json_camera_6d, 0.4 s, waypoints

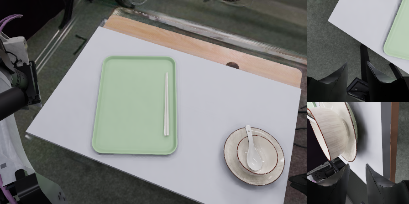R 394 220 749, -59 -21 78, 46 71 54, 25. L -302 2 673, -10 9 99, 97 -20 12, 29. Camera 837, 0 -48 -88
{"right": {"position": [0.394, 0.220, 0.749], "rotation": [0.665, -0.674, 0.322, 0.455, 0.707, 0.541], "gripper": 0.025}, "left": {"position": [-0.302, 0.002, 0.673], "rotation": [-0.212, -0.975, 0.070, 0.972, -0.203, 0.116], "gripper": 0.029}}

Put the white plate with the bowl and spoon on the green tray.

{"right": {"position": [0.384, 0.218, 0.760], "rotation": [0.673, -0.651, 0.352, 0.414, 0.725, 0.550], "gripper": 0.026}, "left": {"position": [-0.302, 0.002, 0.672], "rotation": [-0.212, -0.975, 0.068, 0.972, -0.203, 0.116], "gripper": 0.029}}
